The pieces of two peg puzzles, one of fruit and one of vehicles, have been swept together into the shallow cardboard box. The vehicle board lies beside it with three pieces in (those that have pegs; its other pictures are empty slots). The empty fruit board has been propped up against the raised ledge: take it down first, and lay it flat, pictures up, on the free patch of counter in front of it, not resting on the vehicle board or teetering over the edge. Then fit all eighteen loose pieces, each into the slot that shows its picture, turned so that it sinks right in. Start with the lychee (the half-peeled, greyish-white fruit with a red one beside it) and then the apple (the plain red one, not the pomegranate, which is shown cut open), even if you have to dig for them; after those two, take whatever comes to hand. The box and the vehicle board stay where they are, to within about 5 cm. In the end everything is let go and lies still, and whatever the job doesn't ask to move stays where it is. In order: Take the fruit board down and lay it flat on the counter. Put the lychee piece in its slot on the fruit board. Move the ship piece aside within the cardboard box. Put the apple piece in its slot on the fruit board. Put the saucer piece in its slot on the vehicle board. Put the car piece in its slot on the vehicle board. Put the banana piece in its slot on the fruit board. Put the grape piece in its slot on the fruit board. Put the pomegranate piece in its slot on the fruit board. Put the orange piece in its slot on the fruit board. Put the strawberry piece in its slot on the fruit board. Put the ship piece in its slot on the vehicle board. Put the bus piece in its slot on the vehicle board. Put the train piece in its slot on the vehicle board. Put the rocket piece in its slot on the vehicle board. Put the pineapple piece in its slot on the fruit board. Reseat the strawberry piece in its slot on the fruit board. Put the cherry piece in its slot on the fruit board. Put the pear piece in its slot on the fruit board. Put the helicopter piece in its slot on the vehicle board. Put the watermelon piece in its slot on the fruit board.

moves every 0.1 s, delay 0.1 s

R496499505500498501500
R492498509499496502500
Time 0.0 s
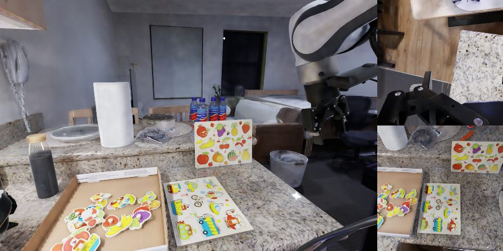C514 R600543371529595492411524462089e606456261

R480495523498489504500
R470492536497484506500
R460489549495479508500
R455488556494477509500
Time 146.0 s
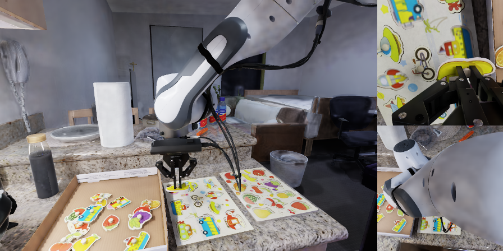C514 R494586386503600499400503499012e569457321

R566497530504532503490
R565497530504532503490
R565498530504532503490
R564498530503532502490
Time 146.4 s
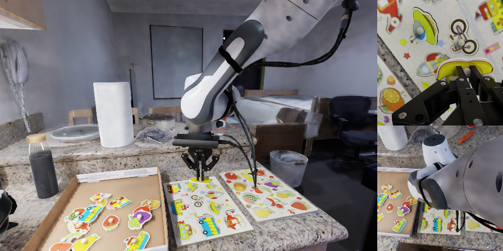C514 R514586397503600500404503529012e575455320

R563499530503532502490
R562500530504532502490
R562502531504532502490
R561503531504532502490
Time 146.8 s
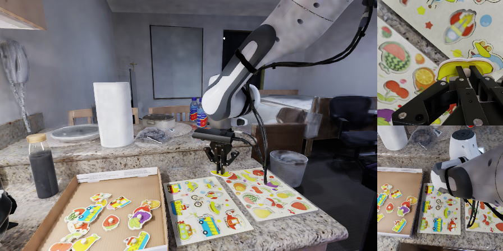C514 R533586408503600501418502557012e580454322

R561506531504532503490
R560510532504532502490
R555516530503529502490
R549522529503527502490
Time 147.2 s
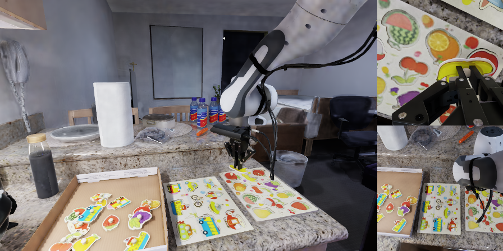C514 R553586418502600502439499579012e583455324

R535528524502521501490
R525531520502516500490
R512529514502511500490
R504524510502507500490
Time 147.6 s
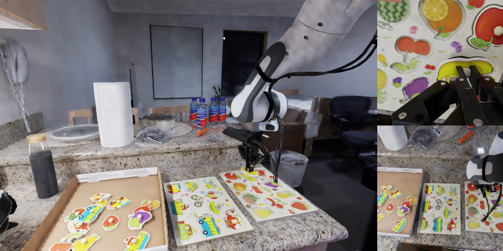C514 R565593424501600502455499589012e584457330

R501515508502505500490
R500508507503504500490
R500503506503503500490
R500501505503503500490
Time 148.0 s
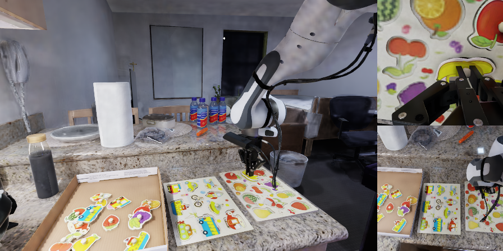C514 R565598425501600502458499591012e582459333

R500501504502503500490
R500501504502503500490
R500502503
R501502502
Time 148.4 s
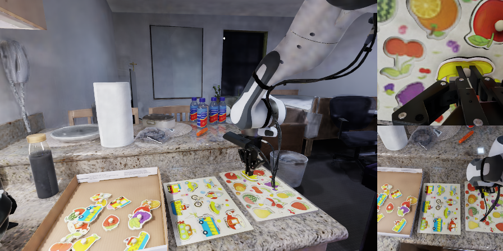C514 R565598426501600503459498591012e582459333

hold
hold
hold
hold
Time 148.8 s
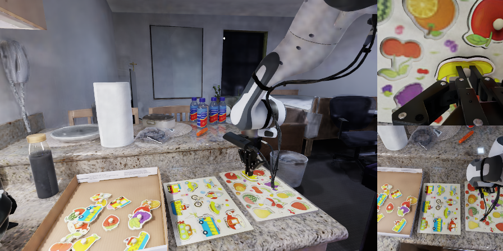C514 R565598426501600504460497592012e582459334

hold
hold
R499499499499500499490
R499499499497500498490
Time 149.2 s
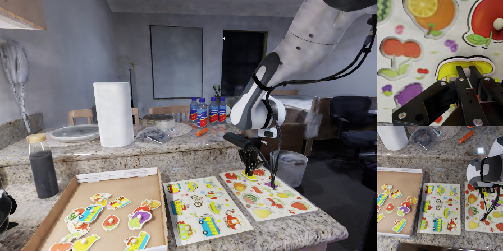C514 R565598426501600504460497592012e582459334

R500499499497500498490
R501499500497500498490
R502499500
R502499500
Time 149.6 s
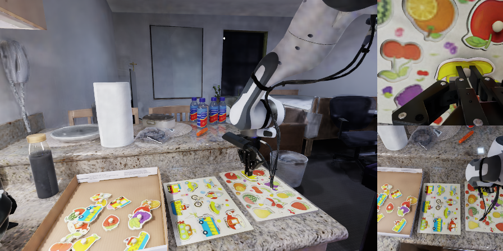C514 R565598426502600503461498592012e581460334

R502499500
hold
hold
hold
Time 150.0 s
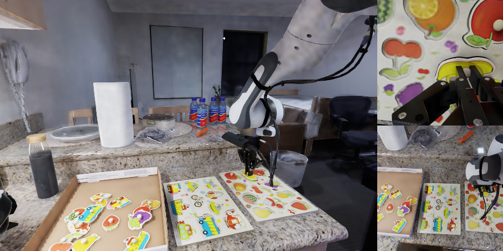C514 R565598426503600501460500592012e581460334

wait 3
R500501500
R500502501499501500490
R500502501
R500502501
hold
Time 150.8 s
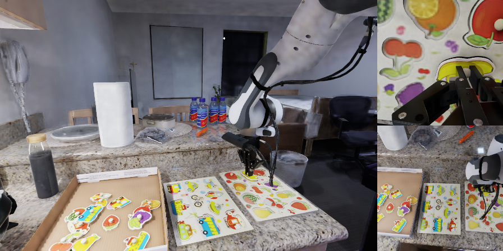C514 R565598426504600500461501592012e581460335

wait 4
R500503500
R500506501499500501490
R500507501
R500506501
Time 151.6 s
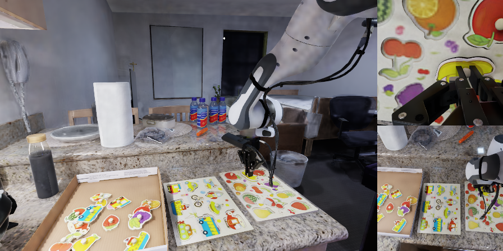C514 R565599426504600500461502592012e581461335

R499504501
R499502501
hold
hold
